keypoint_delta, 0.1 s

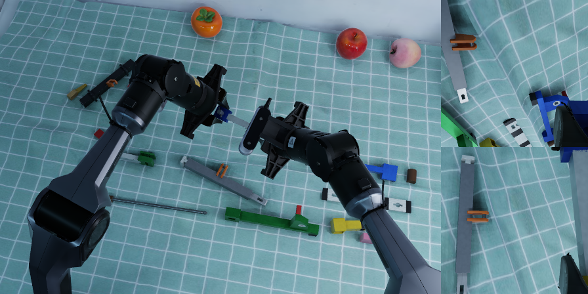R 90 809 395, -33 79 52, 44 -35 82, 18. L -2 818 450, 43 89 17, 45 -37 81, 24. Camera 1022, 0 91 42, 100 0 0

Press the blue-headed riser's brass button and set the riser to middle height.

R498499500508493515491506485 L508500496491509477512491515
